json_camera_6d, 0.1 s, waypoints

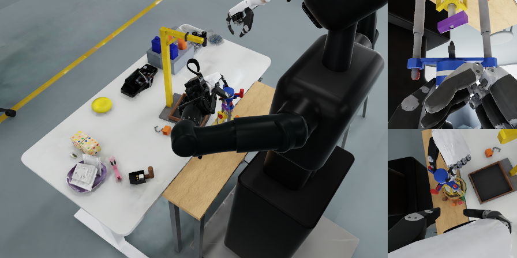R 156 -346 1184, -22 89 40, -69 -43 58, 31, tips -15 118 192, -16 176 201, -26 128 150, -48 134 143, -69 139 137. L 133 -144 1243, 85 23 46, -12 -78 61, 43, tips 58 124 193, 60 189 202, 60 135 146, 80 139 136, 101 145 128. Camera 1143, 0 -62 -78
{"right": {"position": [0.156, -0.346, 1.184], "rotation": [-0.686, 0.149, -0.712, -0.694, -0.428, 0.579], "gripper": 0.031, "thumb": [-0.015, 0.118, 0.192], "index": [-0.016, 0.176, 0.201], "middle": [-0.026, 0.128, 0.150], "ring": [-0.048, 0.134, 0.143], "little": [-0.069, 0.139, 0.137]}, "left": {"position": [0.133, -0.144, 1.243], "rotation": [-0.505, 0.577, 0.642, -0.119, -0.783, 0.610], "gripper": 0.043, "thumb": [0.058, 0.124, 0.193], "index": [0.060, 0.189, 0.202], "middle": [0.060, 0.135, 0.146], "ring": [0.080, 0.139, 0.136], "little": [0.101, 0.145, 0.128]}}

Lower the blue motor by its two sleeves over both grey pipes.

{"right": {"position": [0.156, -0.346, 1.184], "rotation": [-0.694, 0.148, -0.705, -0.688, -0.424, 0.589], "gripper": 0.036, "thumb": [-0.015, 0.119, 0.192], "index": [-0.016, 0.175, 0.200], "middle": [-0.026, 0.128, 0.150], "ring": [-0.048, 0.134, 0.143], "little": [-0.069, 0.139, 0.137]}, "left": {"position": [0.134, -0.138, 1.250], "rotation": [-0.495, 0.588, 0.640, -0.129, -0.778, 0.615], "gripper": 0.000, "thumb": [0.058, 0.124, 0.193], "index": [0.060, 0.189, 0.202], "middle": [0.060, 0.135, 0.146], "ring": [0.080, 0.139, 0.136], "little": [0.101, 0.145, 0.128]}}
